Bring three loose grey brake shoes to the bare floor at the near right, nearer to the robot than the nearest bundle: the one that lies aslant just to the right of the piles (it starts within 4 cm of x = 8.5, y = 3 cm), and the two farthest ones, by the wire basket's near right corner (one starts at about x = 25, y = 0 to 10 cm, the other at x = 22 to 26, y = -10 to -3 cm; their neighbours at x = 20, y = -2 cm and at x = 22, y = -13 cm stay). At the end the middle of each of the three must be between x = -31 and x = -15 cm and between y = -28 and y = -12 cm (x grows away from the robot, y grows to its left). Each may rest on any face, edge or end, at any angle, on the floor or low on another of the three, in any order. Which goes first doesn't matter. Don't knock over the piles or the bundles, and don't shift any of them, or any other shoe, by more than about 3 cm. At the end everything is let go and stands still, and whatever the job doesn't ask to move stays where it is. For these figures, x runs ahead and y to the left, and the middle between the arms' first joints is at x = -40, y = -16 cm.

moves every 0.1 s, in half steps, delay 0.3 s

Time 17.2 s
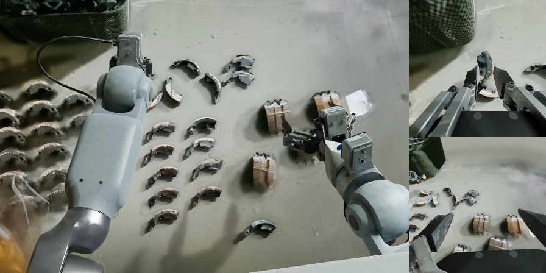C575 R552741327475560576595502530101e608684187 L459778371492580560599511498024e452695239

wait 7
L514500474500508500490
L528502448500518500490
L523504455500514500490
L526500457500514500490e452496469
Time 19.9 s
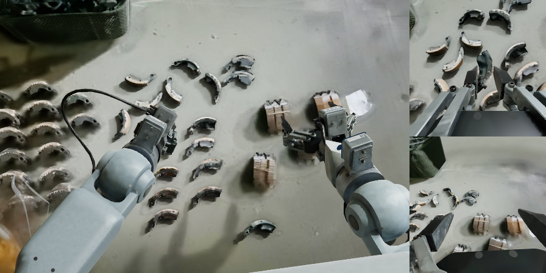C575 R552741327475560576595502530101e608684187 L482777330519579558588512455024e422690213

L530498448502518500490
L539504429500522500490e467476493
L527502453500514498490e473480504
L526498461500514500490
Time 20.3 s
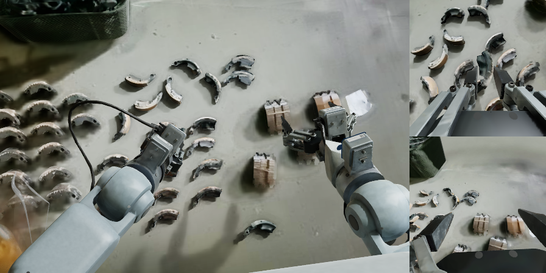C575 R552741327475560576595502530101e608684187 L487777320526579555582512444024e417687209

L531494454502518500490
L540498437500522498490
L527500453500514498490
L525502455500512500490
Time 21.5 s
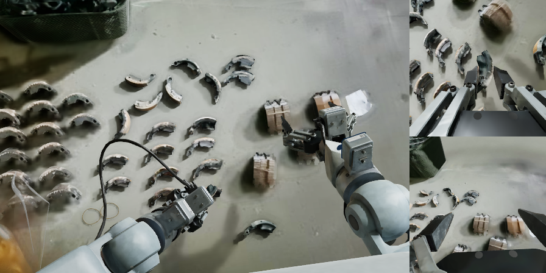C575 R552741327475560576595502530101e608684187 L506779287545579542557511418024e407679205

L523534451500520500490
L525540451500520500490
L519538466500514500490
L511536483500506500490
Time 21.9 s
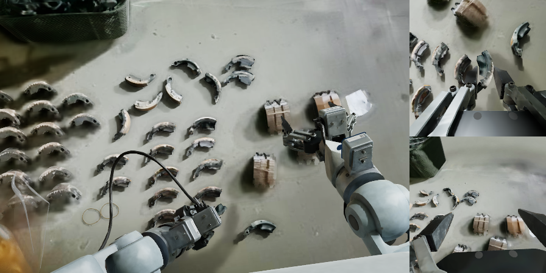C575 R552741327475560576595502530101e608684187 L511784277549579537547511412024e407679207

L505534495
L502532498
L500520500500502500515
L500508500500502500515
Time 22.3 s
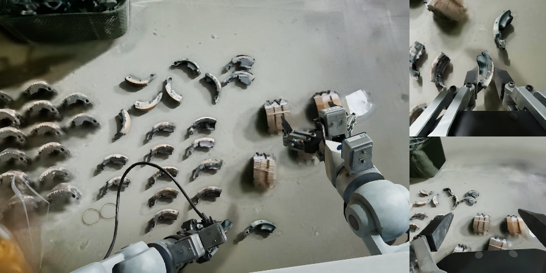C575 R552741327475560576595502530101e608684187 L514791271552579533539511409024e409680208

L502500502500500500513
L502500502500500500505
hold
L504498503
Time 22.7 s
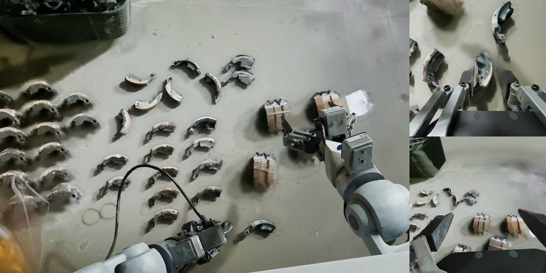C575 R552741327475560576595502530101e608684187 L514794271553579532539511409036e410681208

L504498503
L496480499
L489462494
L482440499
L481424507
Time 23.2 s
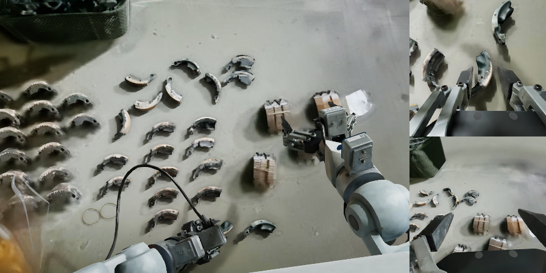C575 R552741327475560576595502530101e608684187 L514793270552579532539511409038e409681208

L484414526
L486414538
L495444534
L502478516
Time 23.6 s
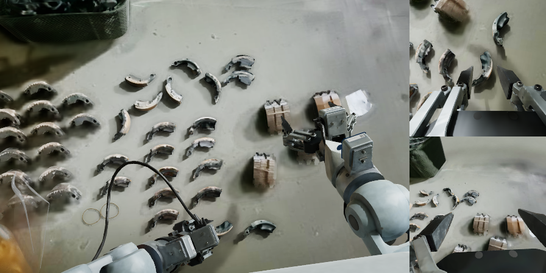C575 R552741327475560576595502530101e608684187 L509782270552580531539511409038e403675207

Le503504492
Le503504492
hold
hold
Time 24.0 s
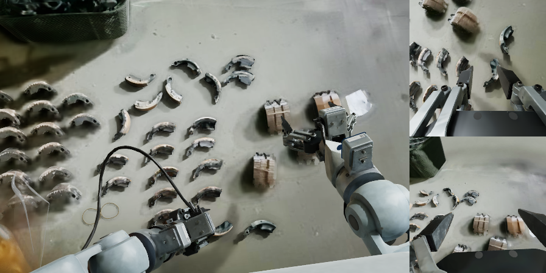C575 R552741327475560576595502530101e608684187 L508773274552579532539511409038e400671207

hold
hold
hold
hold
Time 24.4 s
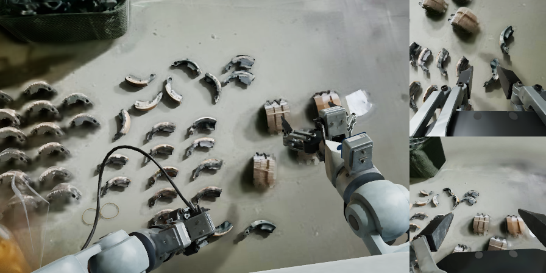C575 R552741327475560576595502530101e608684187 L508773274553579532539511409038e400672207

L496500512502496500500e502504500
L487500549502484500500e510510501
L470500595502468498500e519520505
L449498638504454499500e527528508
L424500659504442501500e535534511
L405498666502432498500e541538512
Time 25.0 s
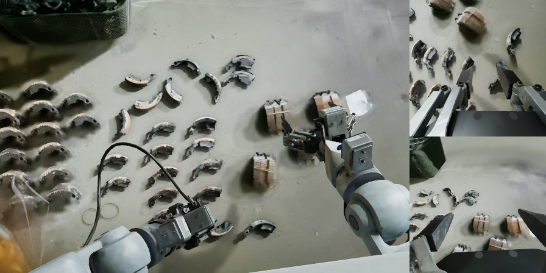C575 R552741327475560576595502530101e608684187 L507773281550578536546511412038e402673207

L386500657499426496500e547540513
L373506637493424495500e551540513
L369514606489426494500e552538516
L376522575485430494500e553536514
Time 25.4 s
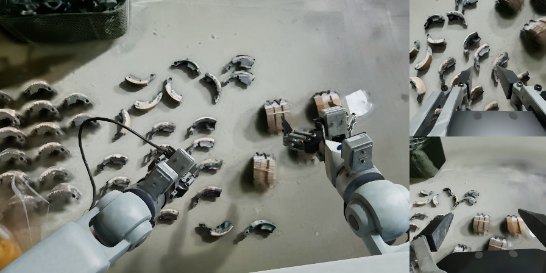C575 R552741327475560576595502530101e608684187 L491773311531577555579510440038e409680209

L390528545481436491500e551532513
L414530522479446489500e547526513
L432528506481456489500e539520512
L454522499485468492500e529514508
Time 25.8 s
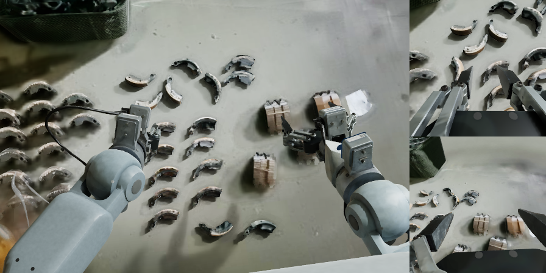C575 R552741327475560576595502530101e608684187 L467777329506582556599502487038e419688211

L472514498491480495500e518508505
L488504502498492498500e508504503
L495500503
hold
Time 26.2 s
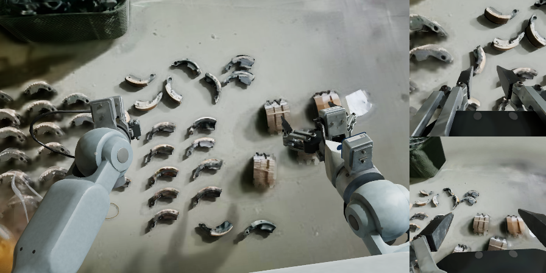C575 R552741327475560576595502530101e608684187 L455782330498589546599495515038e427692213

hold
hold
hold
L497516508
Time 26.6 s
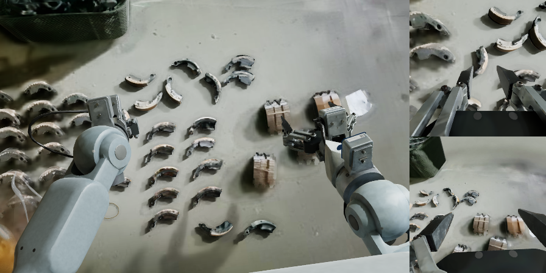C575 R552741327475560576595502530101e608684187 L454782330497589546598494517038e428693213

L496532516
L495536518e486490538
L496532516e480486540
L488526514
L492526513
L496524514
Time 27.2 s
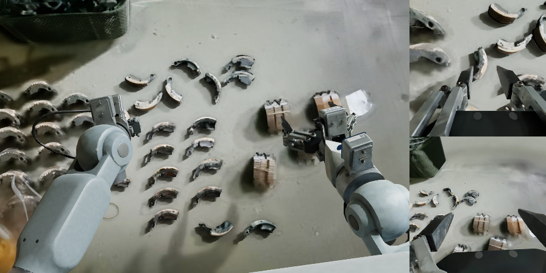C575 R552741327475560576595502530101e608684187 L455788333498589546598493518038e427692217

L500522512e493490531
L497516510500498500493e485486530
L491510509500500502493
L491504505500500502463
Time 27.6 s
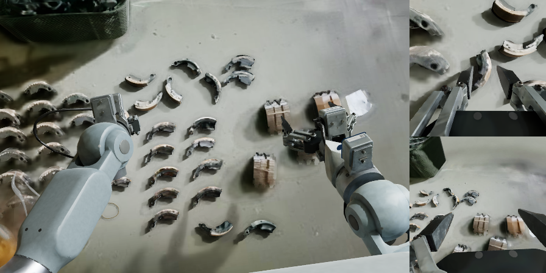C575 R552741327475560576595502530101e608684187 L454793335498589546598494517038e427691222

L496500501500500502466
L498500502500500500475
L498500502500500500475
L498500502500500500475
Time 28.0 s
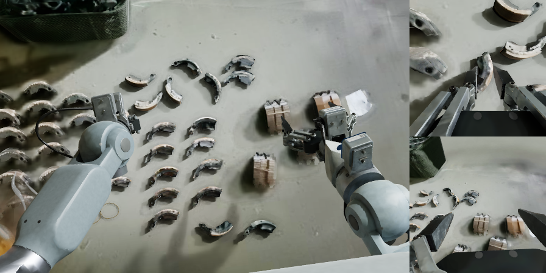C575 R552741327475560576595502530101e608684187 L453795336497589546598494518025e425690225

L498480500
L498462500
L503438490
L511426477e456478483
L521426465e451472479
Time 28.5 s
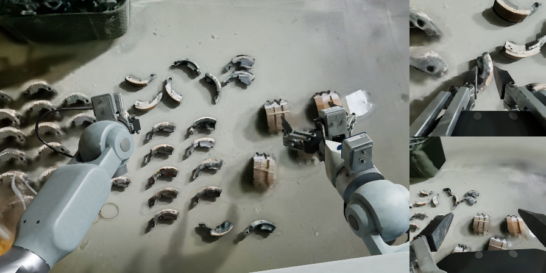C575 R552741327475560576595502530101e608684187 L453793336497589545598494518025e424689225

L526426461
L524454475
L511482492
L498496502
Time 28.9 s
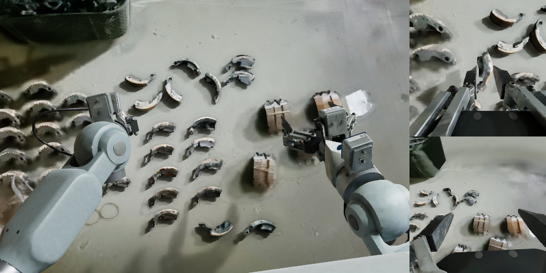C575 R552741327475560576595502530101e608684187 L455780330496589545598495519025e418686221

L496498499
L496498499
L496498499
L496498499
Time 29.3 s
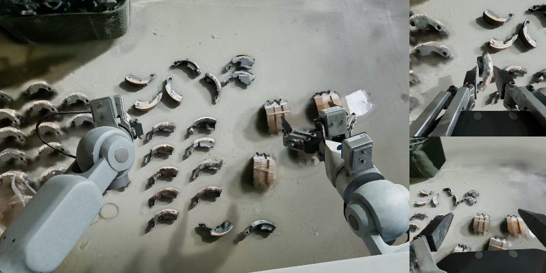C575 R552741327475560576595502530101e608684187 L457776328497589546598494518025e416685218

L496498499
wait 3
L519500479500510500490
L541502455500522500490
L538504461498518500490
L540504461498518500490e471476508
L545500456502522500490e464470511
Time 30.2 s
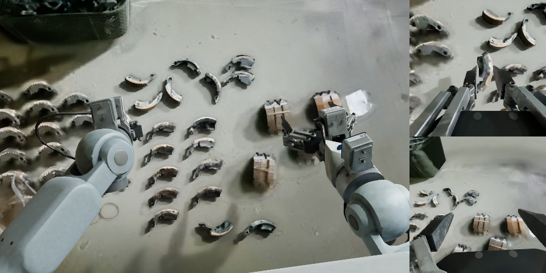C575 R552741327475560576595502530101e608684187 L457776327498589546599494516025e415685218

L553502445500528500490
L539500465500518498490
L537500467500516500490
L545502454500522500490e480482509
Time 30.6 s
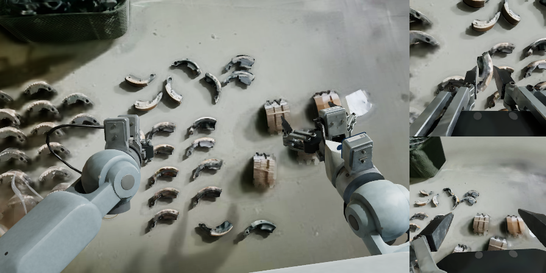C575 R552741327475560576595502530101e608684187 L467777316505589545600495499025e409680217

L557504440498528498490e476478511
L533500466500518500490
L535498469502516500490
L545498458502522500490
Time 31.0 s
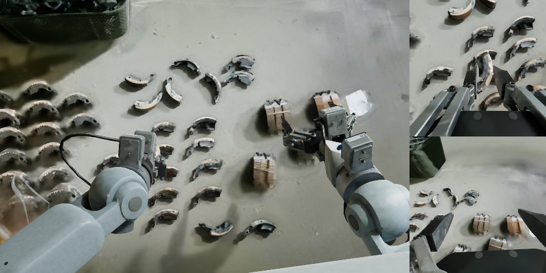C575 R552741327475560576595502530101e608684187 L475777308512589544599494485025e406677217

L557502442498526498490e488486514
L536504459498518500490e489486521
L535500467500518500490
L545498458502522500490
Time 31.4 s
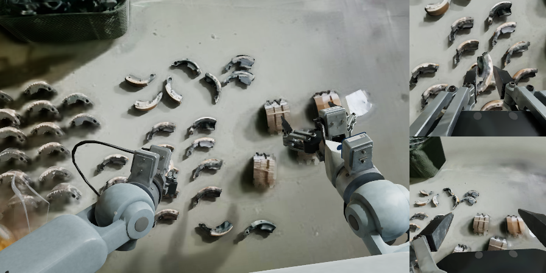C575 R552741327475560576595502530101e608684187 L483777300518589542595495471025e404675217

L555502443500526498490
L536502461498516498490e495492519
L532502462498516500490e497490524
L540498461502524500490
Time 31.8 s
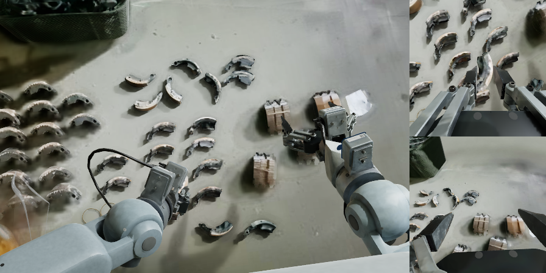C575 R552741327475560576595502530101e608684187 L491778291524589539590495457025e403674219

L555502443500528500490
L538500463500516500490
L541500466500516498490
L547502456500522498490e508498531
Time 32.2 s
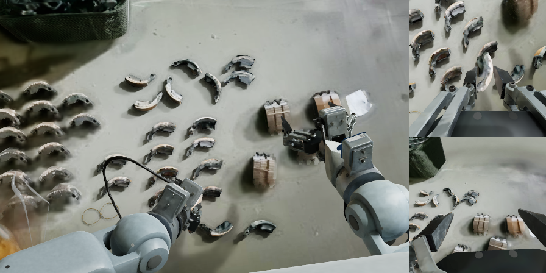C575 R552741327475560576595502530101e608684187 L498778282529589535583495445025e402673222

L557504442498526498490e511500538
L537500465500518500490
L538508463500518500490
L545514456502524498490
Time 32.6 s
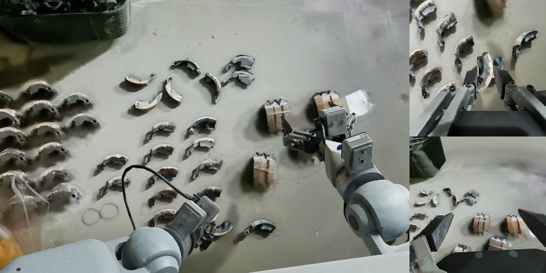C575 R552741327475560576595502530101e608684187 L507779274534589530575494434025e404673225

L536514459500518500490e515504535
L530522464498518502490e518502541
L537526467500524500490
L538536459500526500490
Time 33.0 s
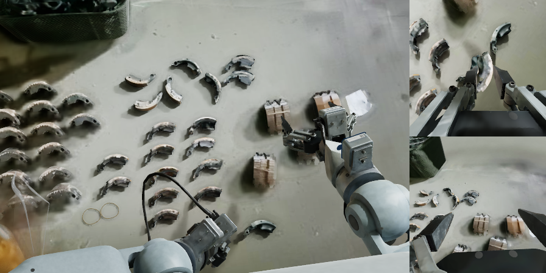C575 R552741327475560576595502530101e608684187 L514780266538589526566494425025e406675229

L536540459500526500490
L524538471500518500490
L512536486502510500490e526506530
L505536495e522504528
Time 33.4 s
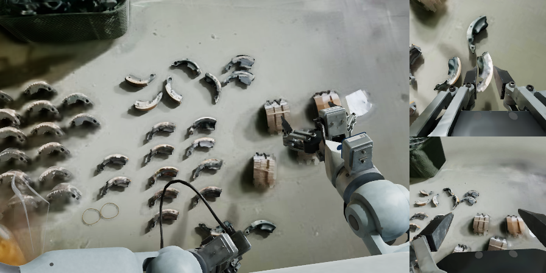C575 R552741327475560576595502530101e608684187 L523786257542589519552494415025e411677236

L502534500
L498522502500500502514
L500508500500500502514
L503502496500500500512
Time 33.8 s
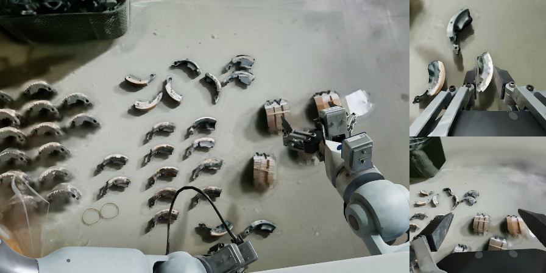C575 R552741327475560576595502530101e608684187 L526792254543589517546494411025e415678240

hold
hold
hold
hold
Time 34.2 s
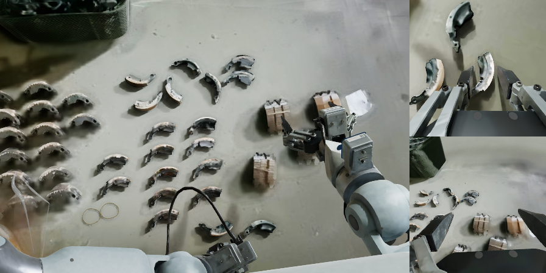C575 R552741327475560576595502530101e608684187 L525794254542589517546495412037e416679240

L494476497
L487450494
L477420507498500500514
L474402523500500498514e450442521
L474394541502500498528e451434529
L472398536500502498521
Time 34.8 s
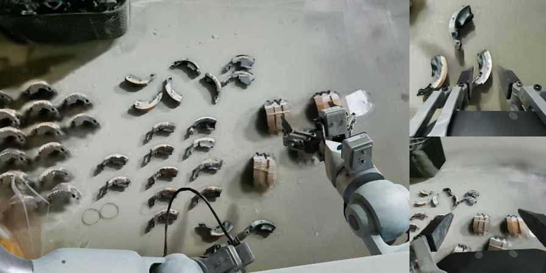C575 R552741327475560576595502530101e608684187 L523789253542589516546494412040e412676240

L486438524500502498513
L501476510
L503496496
L502498498
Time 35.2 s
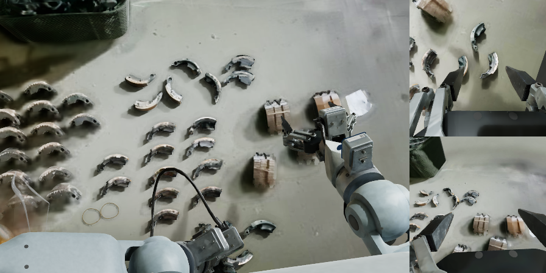C575 R552741327475560576595502530101e608684187 L517772259542589516547494412067e404665243

hold
hold
hold
hold
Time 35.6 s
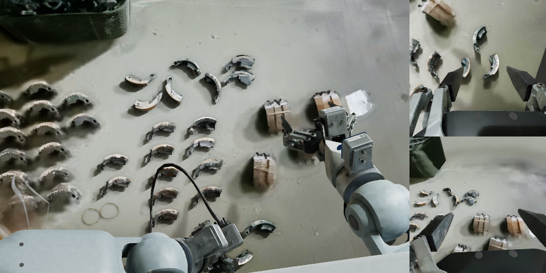C575 R552741327475560576595502530101e608684187 L517769260542589516546494412069e403664243

hold
hold
hold
hold
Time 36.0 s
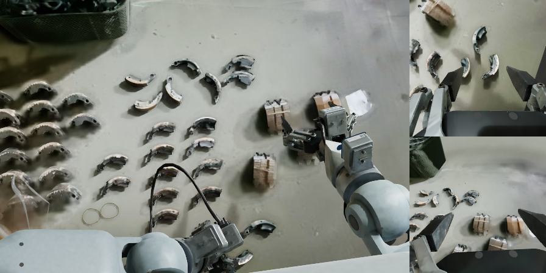C575 R552741327475560576595502530101e608684187 L517769260542589516546494411069e403664243

hold
hold
hold
hold
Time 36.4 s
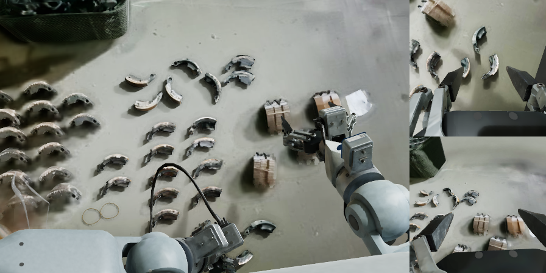C575 R552741327475560576595502530101e608684187 L517769260543589516546494411069e403664244

hold
hold
hold
